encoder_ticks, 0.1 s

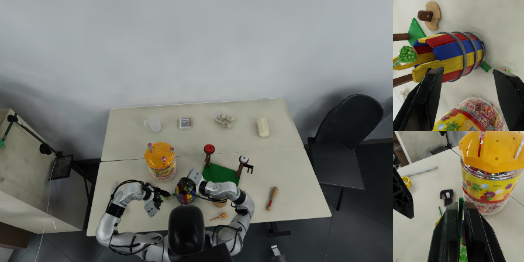R joints -63 -42 9 -29 103 66 -24, 272 30 224, 45 83 -35, 86 -50 -9, 3. L joints -54 89 -31 -10 -21 -49 -71, 215 113 163, 4 -64 -76, -27 73 -63, 47. Camera -106 -13 1159, 57 -3 -82, -5 -100 0
1331,1568,2154,1715,3224,2803,1772,3,1431,3058,1693,1931,1810,1493,1243,47

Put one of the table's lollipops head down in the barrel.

1388,1604,2190,1647,3117,2779,1729,0,1424,3036,1650,1954,1790,1600,1212,47
